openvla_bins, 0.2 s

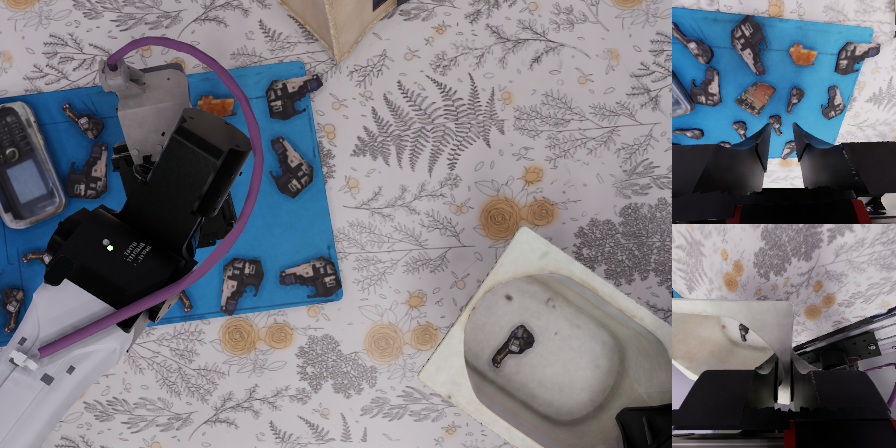R 264 167 722, -1 -42 91, 79 55 27, 12. L -134 -23 804, -4 -39 92, 98 -18 -3, 33. Camera 849, 1 1 -100

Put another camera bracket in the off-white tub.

128 128 128 128 128 128 0 123 134 133 119 121 133 103
